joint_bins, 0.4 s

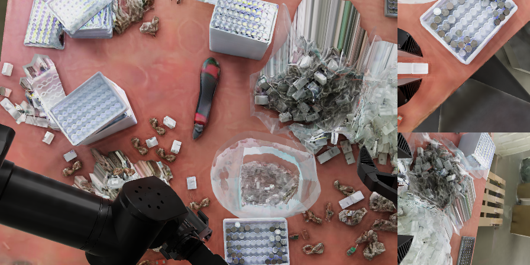R joints 29 -7 -21 -129 3 40 36, 372 -337 174, 78 20 -59, 24 -97 0, 94. L joints -67 23 -125 -113 10 43 -31, 169 -3 25, -19 -20 -96, -72 70 0, 30. Camera 241 -6 956, 17 1 -99, 3 -100 0

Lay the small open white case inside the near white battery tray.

128 128 128 128 128 128 128 255 131 126 127 133 127 125 129 13
